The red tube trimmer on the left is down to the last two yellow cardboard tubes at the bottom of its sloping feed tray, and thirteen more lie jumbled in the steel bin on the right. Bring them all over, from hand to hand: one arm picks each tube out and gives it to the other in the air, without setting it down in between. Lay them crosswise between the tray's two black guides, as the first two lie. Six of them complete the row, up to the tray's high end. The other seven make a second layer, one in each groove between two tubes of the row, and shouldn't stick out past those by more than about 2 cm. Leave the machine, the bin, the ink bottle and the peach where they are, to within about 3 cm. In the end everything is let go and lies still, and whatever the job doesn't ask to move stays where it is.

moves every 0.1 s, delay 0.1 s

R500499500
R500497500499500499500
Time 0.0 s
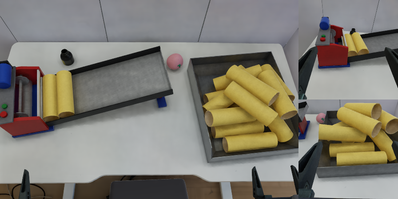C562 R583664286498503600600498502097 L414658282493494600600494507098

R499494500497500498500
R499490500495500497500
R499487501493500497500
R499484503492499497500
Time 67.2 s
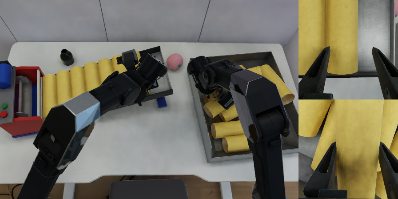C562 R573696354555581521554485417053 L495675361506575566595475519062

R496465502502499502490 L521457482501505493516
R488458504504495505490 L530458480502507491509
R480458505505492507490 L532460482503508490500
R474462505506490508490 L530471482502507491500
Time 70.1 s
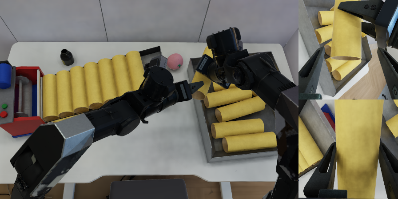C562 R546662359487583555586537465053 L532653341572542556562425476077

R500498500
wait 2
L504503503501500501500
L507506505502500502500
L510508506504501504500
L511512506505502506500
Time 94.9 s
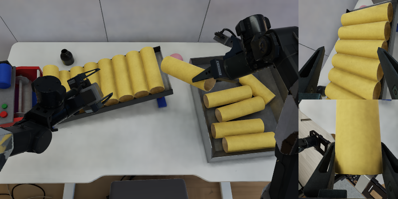C562 R534651343430571506570567526054 L471656347566531569541562433077

R464499491494496511490 L521492499508515502500
R468499491494495511490 L521493498508515502500
R473499493494496511490 L519493498508515502500
R476501493494496511490 L517495498508515502500
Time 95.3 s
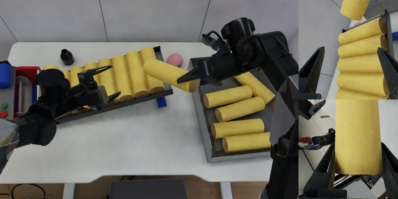C562 R524650341419559499558579522054 L479653346578525557524572435077

R480502493494496511490 L513496499508515501500
R482501493493496511490 L511497499508515502500
R484501494493497510490 L507498501508514502500
R485501494494497511490 L507498501508514502500
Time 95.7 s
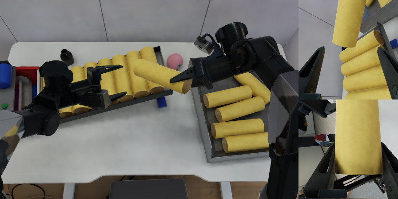C562 R519650341411546493544588515054 L484651345589522540507580440077

R485501493494496511490 L506499501507514502500
R486501492493496510490 L506498501507514502500
R487500493495497508490 L505498502505510501500
R487502493497497505490 L505498502503506501500
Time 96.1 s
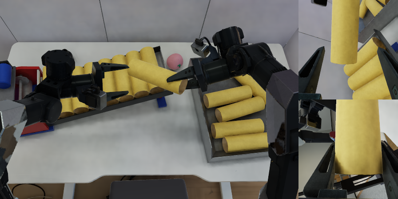C562 R517650340406533489533594508054 L487651345594521527495585448077

R488501493499497503490 L504499500502503500500
R490498492500497501490 L502499500
R492497493
R493497493
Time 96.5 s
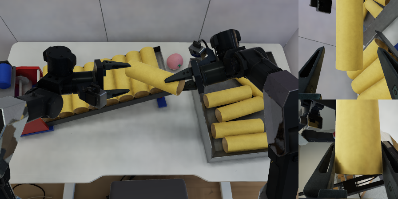C562 R515651340406530488530595506054 L487650346595521524493587451077

R493498493
R493498494
R494498495
R497498497
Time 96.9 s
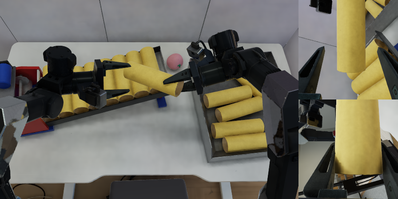C562 R514651339406531486530595507054 L487650346595521524493587451077

R499499498
hold
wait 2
L505504503
L510507507
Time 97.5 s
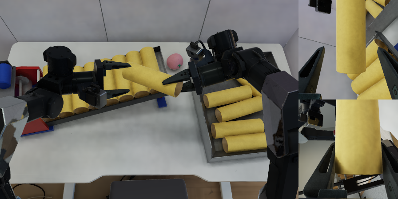C562 R514651338406530486530595507054 L488650346595521524493587451077

L514510508
L516508509
L516506509
L515506508
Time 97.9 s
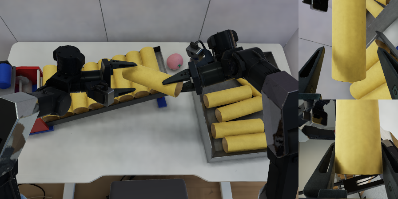C562 R514651338406530486530595507054 L492654349595521523493586450077

L512504506500500500492
L509503505500500500492
L506500503500500499467
L503500501500500499471
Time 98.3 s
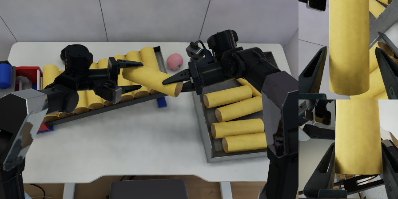C562 R514651338406530486530595507054 L496655352595521523493586449064

L501500500501500500484
L501500499500500500488
L501500500500500500488
L501500500501500500488
R500500500500500501523
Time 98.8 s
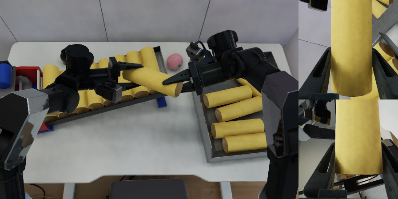C562 R514651338406530486530595506054 L496655352595520523494586450054

R500500500500500500523
R507498506500500500515
R514495510
R525496518500502499500 L493501500499497500490
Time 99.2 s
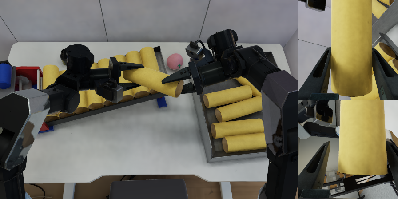C562 R514649338406530483528595509075 L497655352595520523494586450054

R535498524500504499500 L485502501497494499490
R540504526503506498500 L480505501493489498490
R540510524506506496500 L477502503493484497490
R540513521507507495500 L478502501493483497490
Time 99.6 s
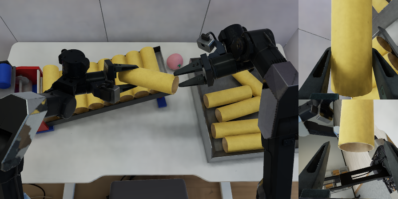C562 R525650345406532486530594515075 L491657353591520536504582443054

R539515521508507494500 L478503500493484498490
R539517520508506494500 L478503501492484498490
R539518519508506494500 L478502501492483497490
R539519519508507493500 L479502501493483497490
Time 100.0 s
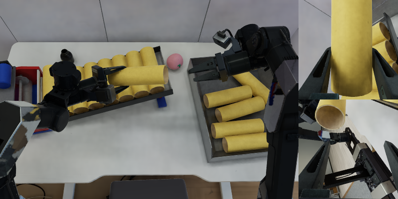C562 R535654351408539495537590524075 L484659353583522552519576437054

R539518518508506493500 L479502500493484497490
R539517517508505493500 L479503500492484497490
R539519518508506492500 L480502500493484497490
R539520517507506492500 L480502500493484497490
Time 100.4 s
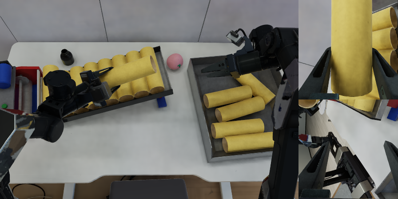C562 R547661357412548505546582534075 L475661354569525568538567436054

R539520515508505492500 L480502499493484497490
R540520515508505492500 L481503499492484497490
R540521514507505491500 L481503499492484497490
R539521514506504491500 L481503499492484497490
